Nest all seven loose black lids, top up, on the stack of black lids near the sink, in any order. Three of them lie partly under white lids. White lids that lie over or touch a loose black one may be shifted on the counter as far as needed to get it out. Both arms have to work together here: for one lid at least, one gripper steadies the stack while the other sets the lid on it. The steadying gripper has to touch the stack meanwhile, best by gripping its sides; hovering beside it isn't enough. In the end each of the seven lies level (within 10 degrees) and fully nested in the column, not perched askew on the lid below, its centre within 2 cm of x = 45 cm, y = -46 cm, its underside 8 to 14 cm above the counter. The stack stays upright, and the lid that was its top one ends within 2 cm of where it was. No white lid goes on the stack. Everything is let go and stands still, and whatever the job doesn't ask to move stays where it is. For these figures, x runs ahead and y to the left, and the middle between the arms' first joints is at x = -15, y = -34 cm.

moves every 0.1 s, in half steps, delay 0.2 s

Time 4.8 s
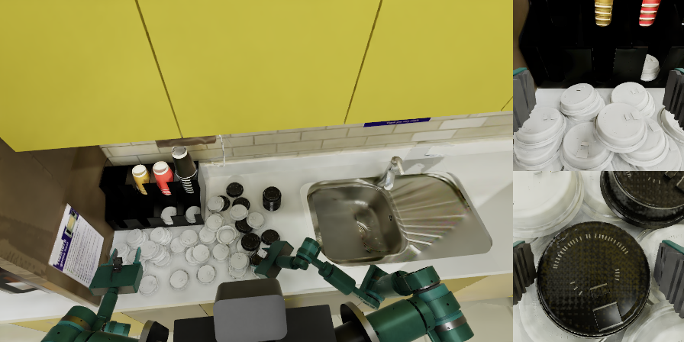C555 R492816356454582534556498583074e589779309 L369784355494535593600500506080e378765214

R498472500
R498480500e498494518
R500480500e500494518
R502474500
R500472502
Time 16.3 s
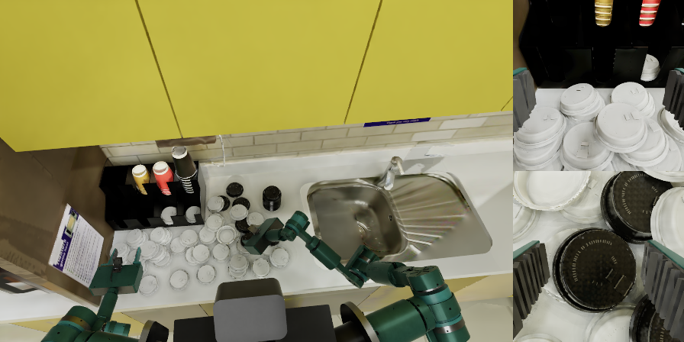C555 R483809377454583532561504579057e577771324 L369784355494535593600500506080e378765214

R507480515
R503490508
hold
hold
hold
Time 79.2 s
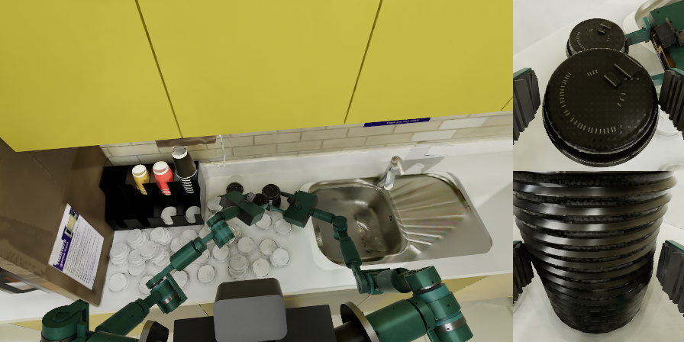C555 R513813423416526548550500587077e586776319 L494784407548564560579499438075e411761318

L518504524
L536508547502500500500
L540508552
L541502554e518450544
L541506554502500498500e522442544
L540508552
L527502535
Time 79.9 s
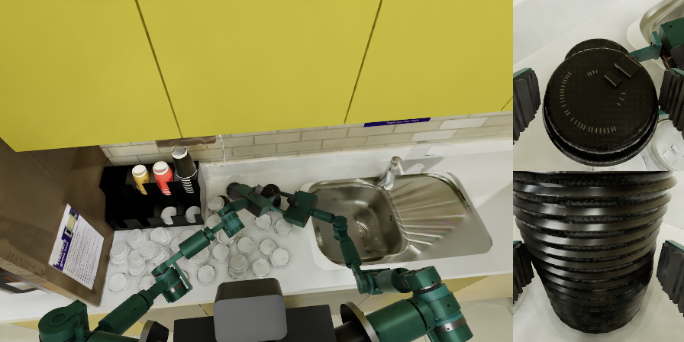C555 R513813423416526548550500587077e586776319 L502788419547564560579500439075e417752325

L513508517
L507510507
L502516500e493494507
L500518500e489496509
L498518502
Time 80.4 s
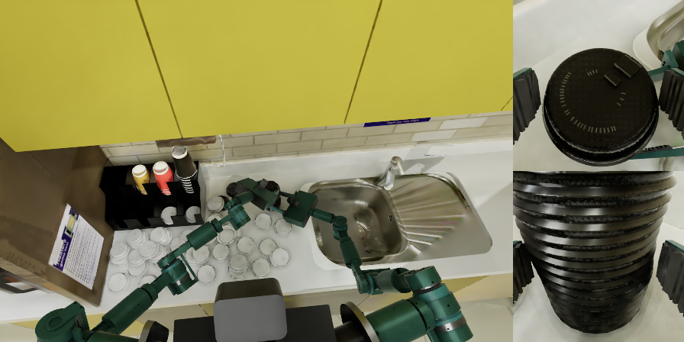C555 R513813423416526548550500587077e586776319 L507790426547563561579500439074e422744329

L500510500
L500506500
L500504500502500500514
L500500500502500500506
Le493494507
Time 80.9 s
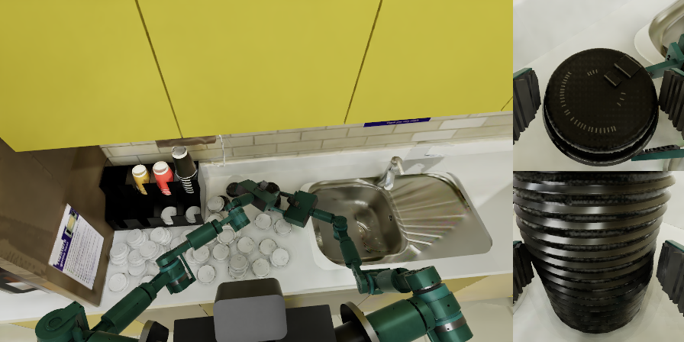C555 R513813423416526548550500587077e586776319 L506793427547563561579500439076e421744329

Le495494508
hold
hold
L502488496
L502478496
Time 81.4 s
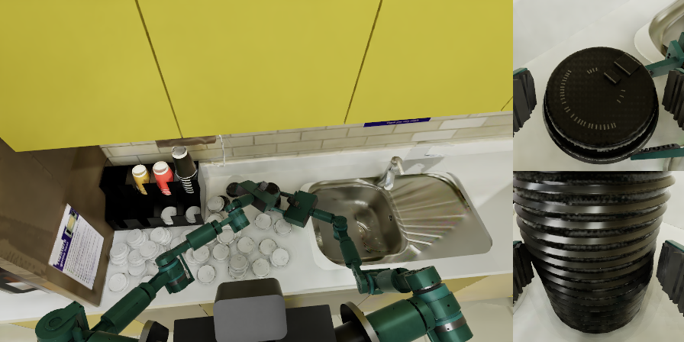C555 R513813423416526548550500587077e586776319 L506794426547563562579500439080e421744330

L498458500
L494442503
L483440507e467476533
L477442508e461474537
L486468505
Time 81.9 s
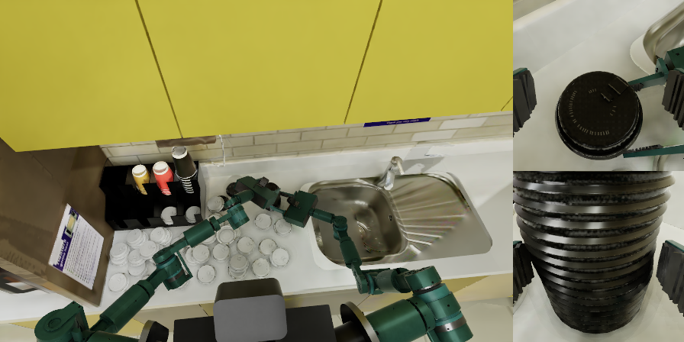C555 R513813423416526548550500587077e585776319 L506783426548563562579501438080e418742332

L496492502
hold
hold
hold
hold
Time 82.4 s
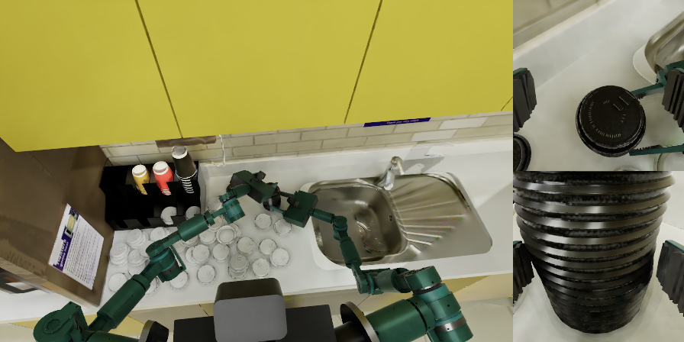C555 R513813423416526548550500587077e585776319 L503777427547563562579501439080e414740336

hold
hold
L489508507500496500500e496504498
L460528525500488498500e487518493
L428550542502480496500e475538486
L397574551504474496500e464550477
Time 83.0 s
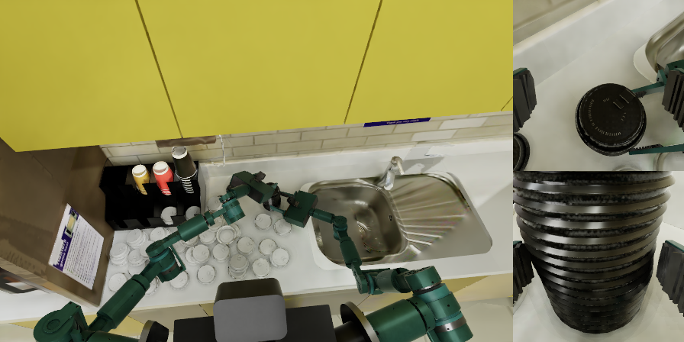C555 R513813423416526548550500587077e585776319 L502778428547562563580500440080e413741336

L384586544506472497500e458556472
L379590533506474499500e457556468
L388588520504480500500e459550466
L413570510504486500500e468538473
L446544503502492502500e481522482
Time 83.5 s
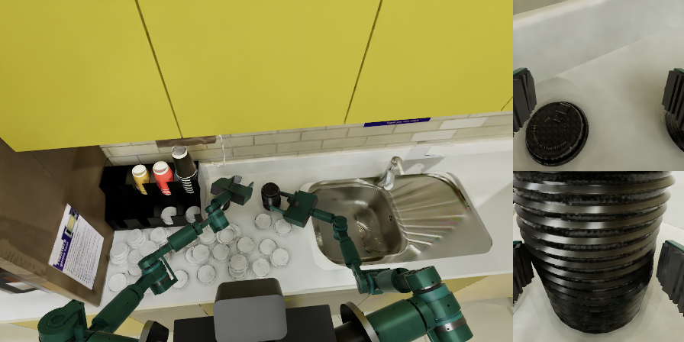C555 R513813423416526548550500587077e585776319 L474798439532558575592499461080e404753330

L480516500e495508493
L496504502
hold
hold
hold
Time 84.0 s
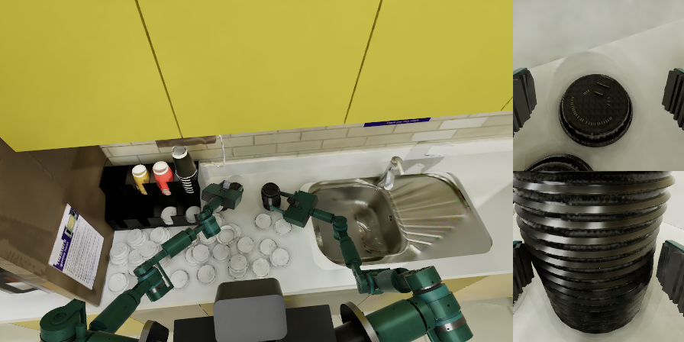C555 R513813423416526548550500587077e585776319 L463807440527558577594500466080e400757326

hold
L501518512
L502534524
L500538518
L499538512
L501530506
L504524500
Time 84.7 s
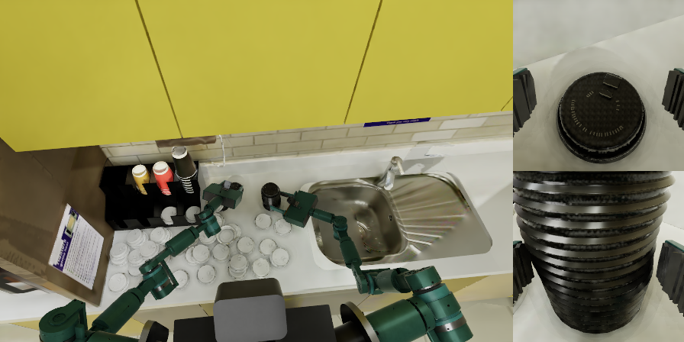C555 R513813423416526548550500587077e585776319 L463814444527558577594500466080e405755327

L502518498
L502512500
L502508502
L500506500
L500502500500500498495
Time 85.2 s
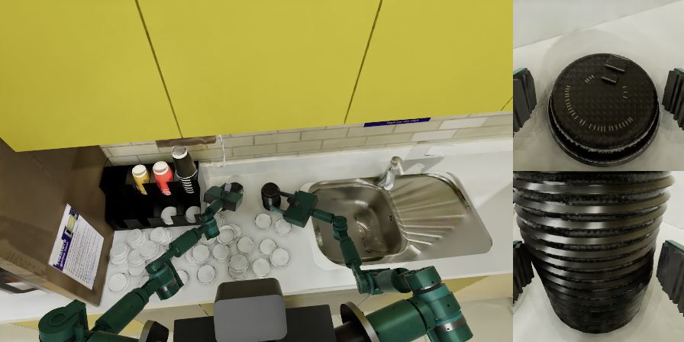C555 R513813423416526548550500587077e585776319 L463819444527558577594500466080e411753327

L500500500500500498495
L500500500500500500494
L500500500500500500494
L500500500500500500494
L500500500500500500494
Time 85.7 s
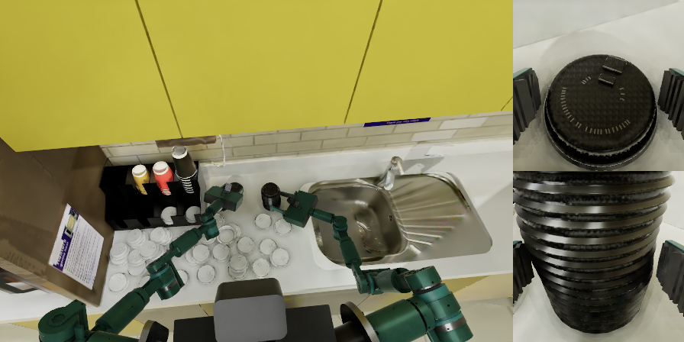C555 R513813423416526548550500587077e585776319 L464819444528557577594500466073e412753327

L500500500500500500495
L500500500500500500495
L498484500500500500507
L494468499
L492444499
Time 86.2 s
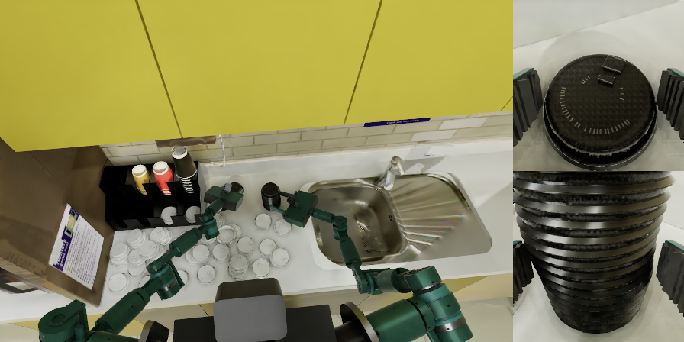C555 R513813423416526548550500587077e585776319 L464819444528557577594500466072e410753327

L496424502e442498519
L498420500e450490524
L498418500
L498452502
L496490502
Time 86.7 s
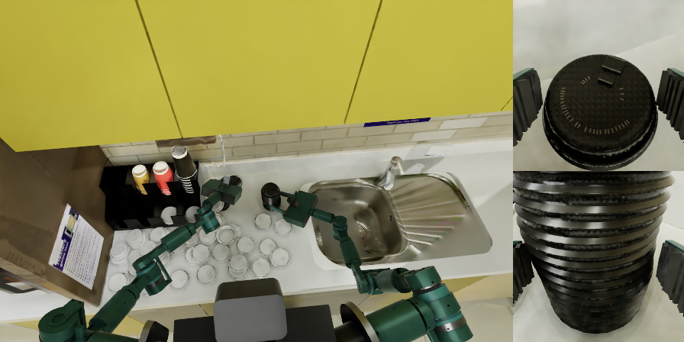C555 R513813423416526548550500587077e585776319 L464802444528557577594500466072e399754330

hold
hold
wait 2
L527488492500504500500e512498499
L593452474500516500500e544488500
L661418446500530500500e576476499
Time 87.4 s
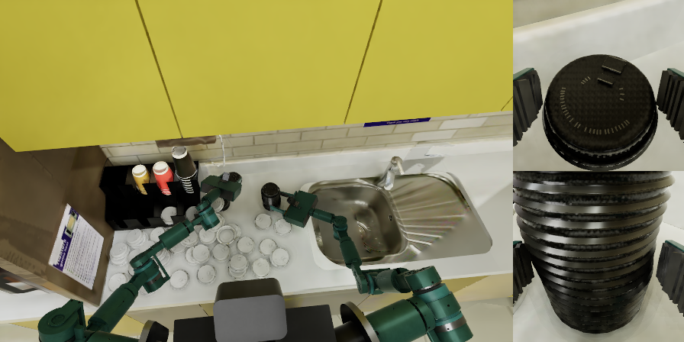C555 R513813423416526548550500587077e585776319 L464797444528557577594500466072e399752331

L694396423500538498500e591468496
L674402417500536498500e583470491
L614434440502526500500e555478491
L547472472500510500500e522492496
L507496495
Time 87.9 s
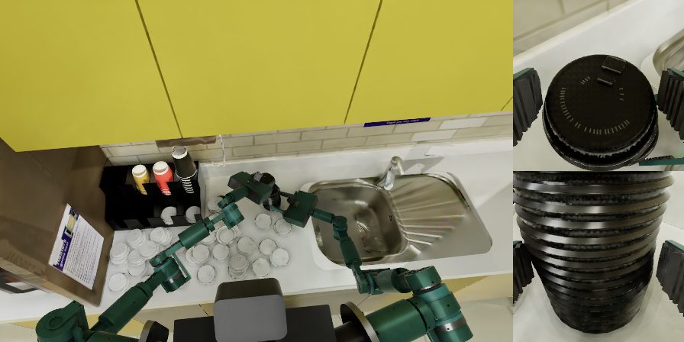C555 R513813423416526548550500587077e585776319 L504776428549557566580501441072e416747330

hold
hold
hold
L500526500
L500552502
L500562500
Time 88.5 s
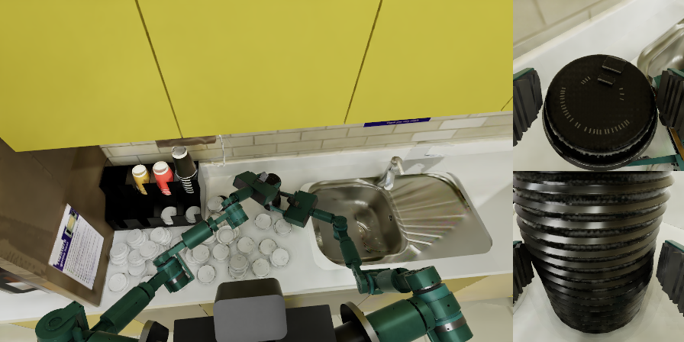C555 R513813423416526548550500587077e585776319 L507774426550557565579501439072e419745330

L500562500e494508497
L500540500e490500505
L500520500
L500516500
L500518500
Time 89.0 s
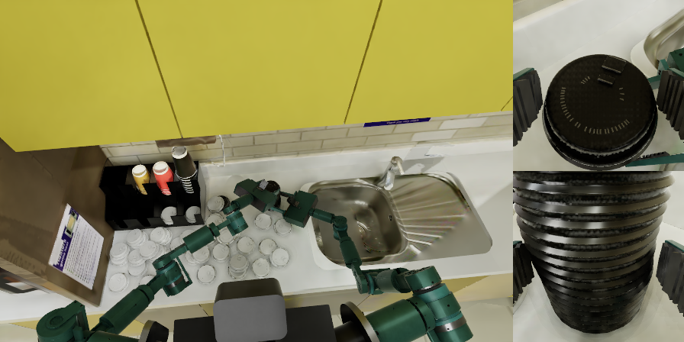C555 R513813423416526548550500587077e585776319 L507788426550557565579501439072e418748328

L500512500
L500506500e491494509
L502502500500500500514e489494511
L500502500502502500509
hold
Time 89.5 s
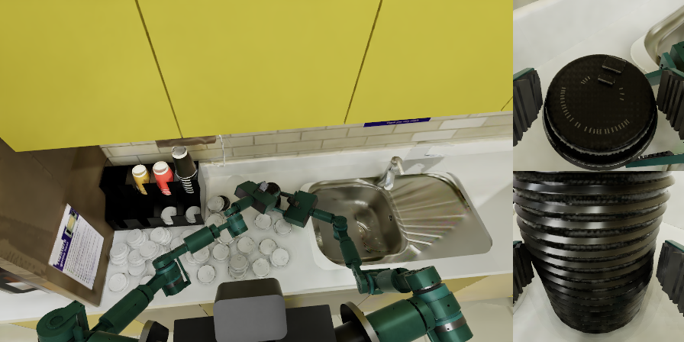C555 R513813423416526548550500587077e585776319 L507791426550557565579501439074e418747329

hold
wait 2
L500488498
L500478498
L494460499
L486444501
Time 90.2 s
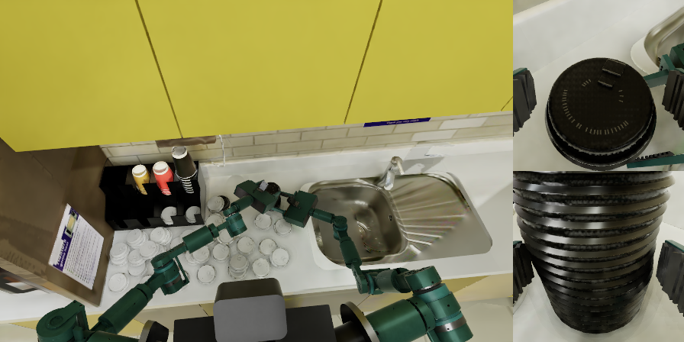C555 R513813423416526548550500587077e585776319 L507790426550557565579501438080e416747330

L466442501
L452444500e439490531
L470468501e460488523
L488492505
hold
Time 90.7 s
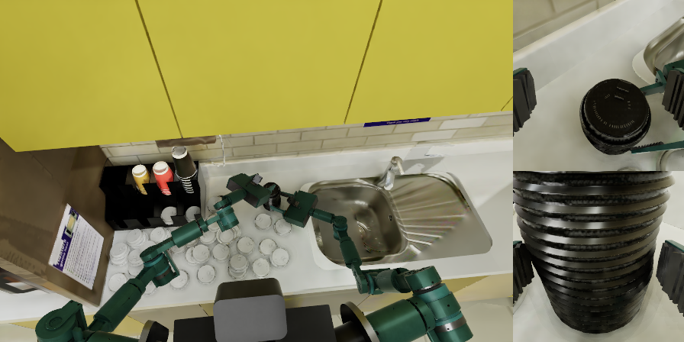C555 R513813423416526548550500587077e585776319 L500776426550556565579501438080e407746334

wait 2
L490510503498496502500e502502498
L463534509497486508500e505512490
L431560512495474514500e504524480
L400578513494462518500e504532472
L381584510496456520500e505538464
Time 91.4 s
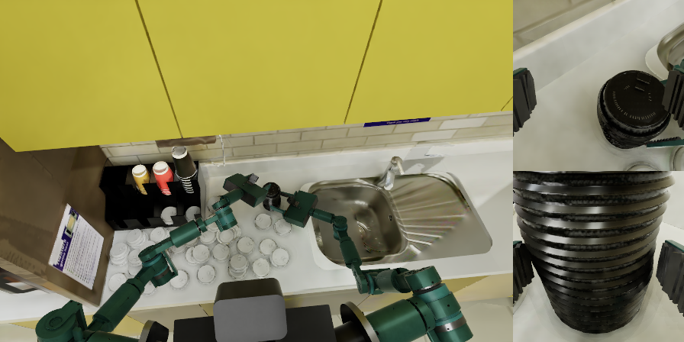C555 R513813423416526548550500587077e585776319 L494780427543560568583503445080e406747334

L369578500500454522500e506540460
L370568491502454520500e504538460
L385554486504460518500e503534464
L413536484505470514500e502524472
L449518487503482508500e502516482
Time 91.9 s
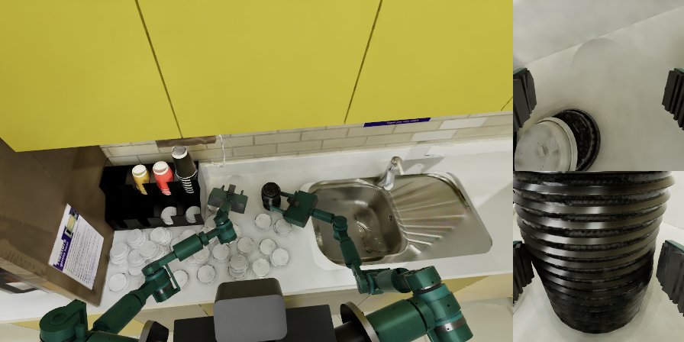C555 R513813423416526548550500587077e585776319 L461800428501564577597519483080e407756325

L482506494502494502500e501506492
hold
hold
hold
hold
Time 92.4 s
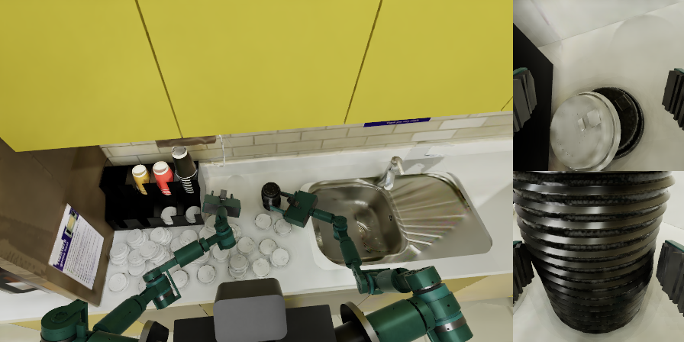C555 R513813423416526548550500587077e585776319 L451804426489562577597525494080e408760321

L504508504500500500460
L507514507500502500460
L507514507500502500460
L508516505500502500460
L508516505500502500460
L505516507500502500464e497490512
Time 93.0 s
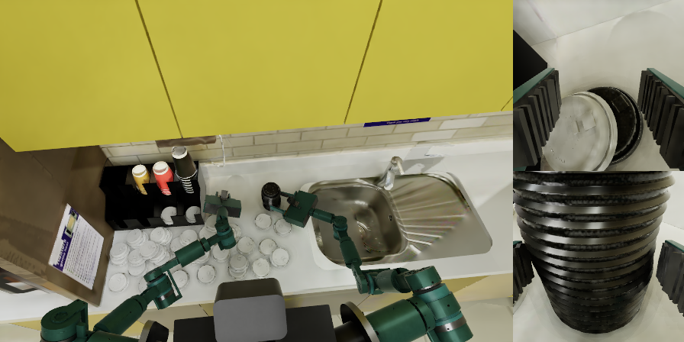C555 R513813423416526548550500587077e585776319 L452807427489563577597524494042e409759321

L507516507500504500475e497490514
L507514507500504500486
L505516507
L505518507
L504522504
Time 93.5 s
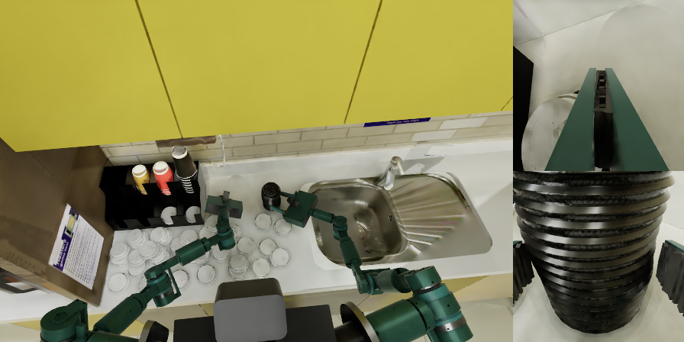C555 R513813423416526548550500587077e585776319 L454811429491563578597524491000e409758323

L498528502
L486518501e483502507
L478510502e471504509
L482508502
L494508499
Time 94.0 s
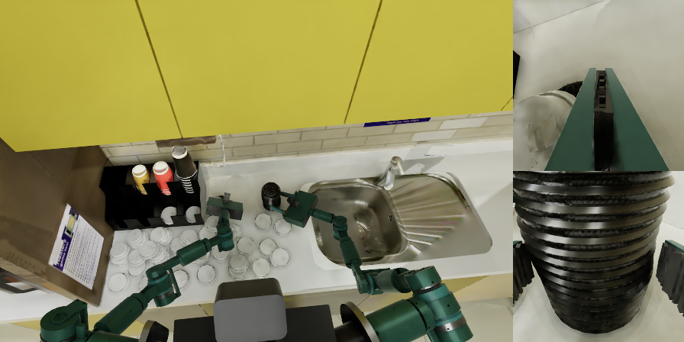C555 R513813423416526548550500587077e585776319 L454816430492562578597524491000e410757323

L498508500
L500508500
L510506499
L518502498
L516500495500502500514e509490507
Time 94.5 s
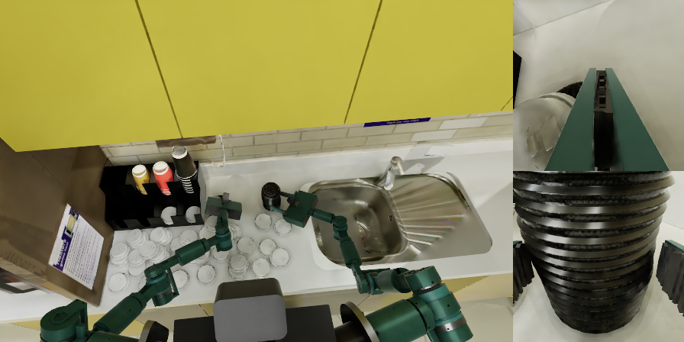C555 R513813423416526548550500587077e585776319 L453817431492562578597524491000e409757323

L512500495498502500511
L510502497498500500518
L510500497500500500511
L510500497498500496517
L510502497499500492512
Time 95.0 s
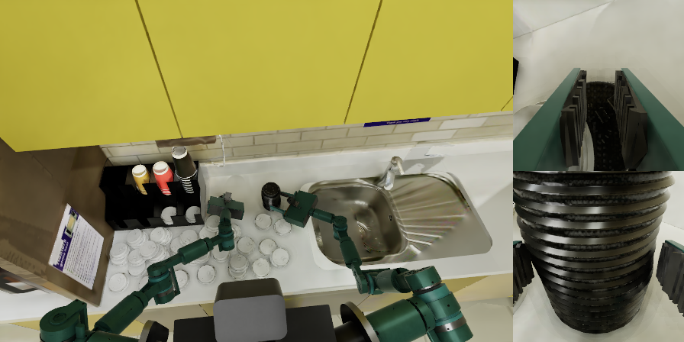C555 R513813423416526548550500587077e585776319 L455816431491561579596526491020e411755324

L510502497499500492516
L508504497497500492512
L508504497497500490517e485496511
L508504497499500492512e485496511
L506504499499500492516
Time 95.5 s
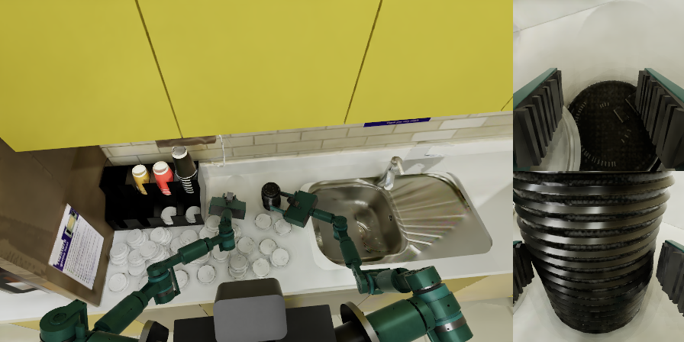C555 R513813423416526548550500587077e585776319 L459816430496562578598518490049e411755324

L506504499499500492512
L506506497499500492516
L508506497499500492512
L504494498498500496505
L500484498
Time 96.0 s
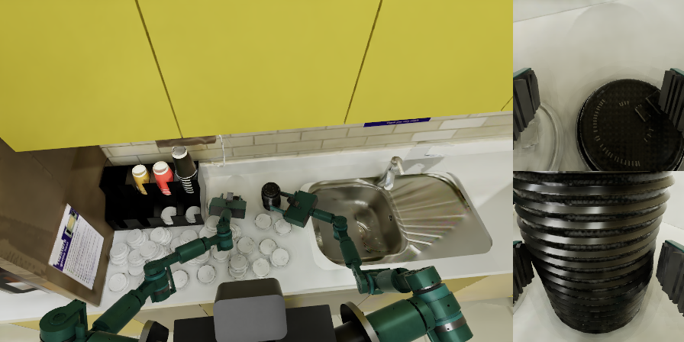C555 R513813423416526548550500587077e585776319 L461816430501563578599510491077e407755326

L505484488498516498500
L512482481499530494500e419510513
L512484477499532494500e415506513
L508486479499534494500
L508484479497534494500
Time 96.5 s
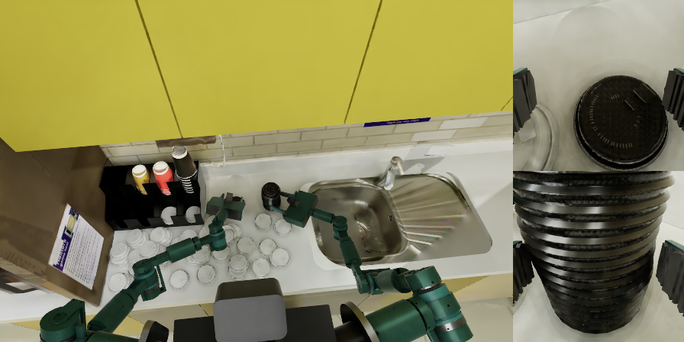C555 R513813423416526548550500587077e585776319 L463813426514564575597506477080e397757327

L506484478497532494500
L503490490498516496500
hold
hold
hold
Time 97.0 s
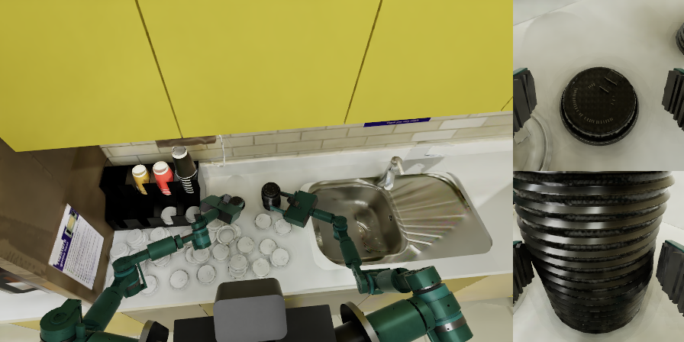C555 R513813423416526548550500587077e585776319 L465810422535565568589501454080e382756329

L507514509
L512528519
L509532515
L507528509
L502524504
L502520500
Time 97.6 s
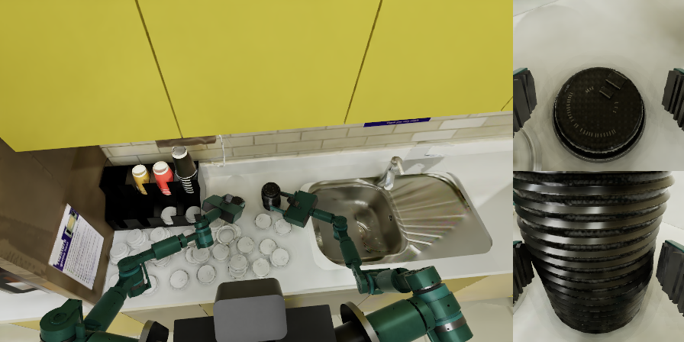C555 R513813423416526548550500587077e585776319 L467815425535565568589501454080e386756329

L500516500
L500514500
L500510500
L502506498
L500502500500500498495
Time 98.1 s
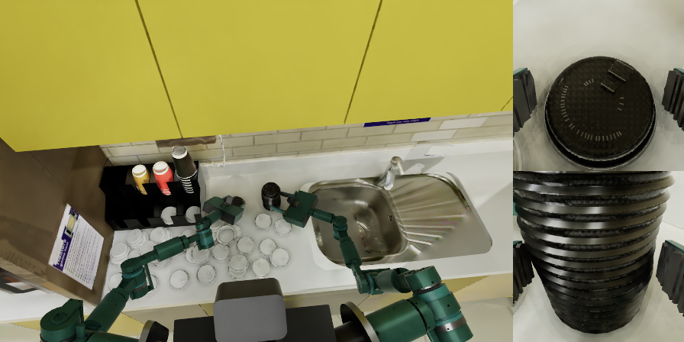C555 R513813423416526548550500587077e585776319 L467819425535565568589501454080e388757328

L500500500500500498495
L500500500500500500494
L500500500500500500494
L500500500500500500494
L500500500500500500494
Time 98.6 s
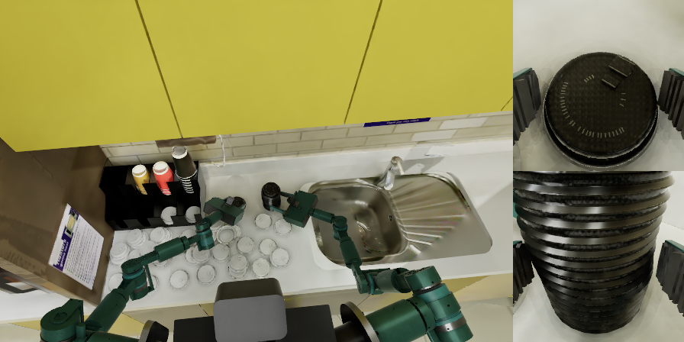C555 R513813423416526548550500587077e585776319 L467820425535564568589500454074e389757328

L500500500500500500495
L500500500500500500495
L496482502500500500507
L494462503
L496448504
